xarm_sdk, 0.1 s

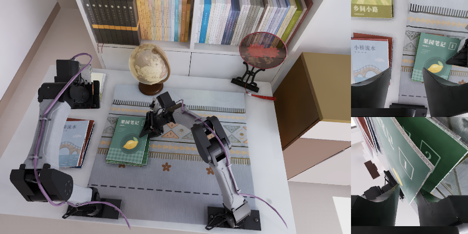R 323 125 42, -19 78 -59, 6 -59 -80, 30. L 342 312 253, 56 5 -83, 10 -100 0, 59. Camera -100 -35 966, 50 2 -87, 7 -100 2
right.set_servo_cartesian([322.9, 124.7, 42.3, -126.3, 3.9, 10.8])
right.set_gripper_position(290)
left.set_servo_cartesian([341.9, 312.3, 253.0, 179.7, -34.2, 5.7])
left.set_gripper_position(575)

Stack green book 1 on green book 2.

right.set_servo_cartesian([329.8, 98.4, 46.7, -128.8, 1.1, 10.3])
right.set_gripper_position(291)
left.set_servo_cartesian([340.8, 313.7, 253.2, 179.9, -33.9, 6.0])
left.set_gripper_position(583)
